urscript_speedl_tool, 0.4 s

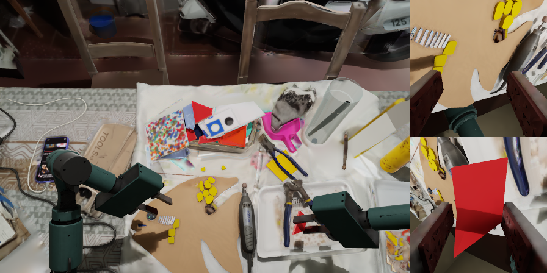R 235 722 154, -66 75 9, 64 62 -45, 35. L -129 726 205, 60 80 -9, 77 -54 35, 45. Camera 848, -1 87 50, 100 2 0

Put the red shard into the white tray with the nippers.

speedl(in_tool([0.062, 0.120, 0.042, -0.90, 0.29, -0.14]), a=5) # right
rq_move(255) # right
speedl(in_tool([0.053, -0.127, 0.023, 0.75, 0.42, -0.05]), a=5) # left
rq_move(126) # left
